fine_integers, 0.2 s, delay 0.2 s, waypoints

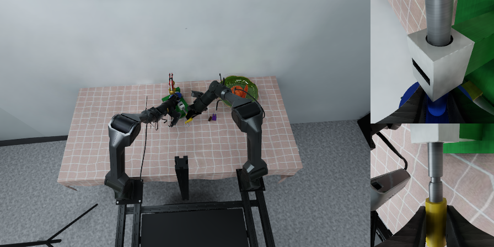R 336 -41 82, -23 61 -76, 32 -68 -65, 18. L 450 21 79, 70 -50 -51, -25 50 -83, 18. Camera -187 8 1011, 46 -2 -89, -8 -100 -2
33598,-4071,8239,-23782,-5067,1300,1804,44977,2066,7852,-7726,21988,-10872,1776

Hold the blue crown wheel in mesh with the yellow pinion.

34858,-3166,8028,-23740,-4748,671,0,45005,2016,7937,-7622,21977,-11038,0
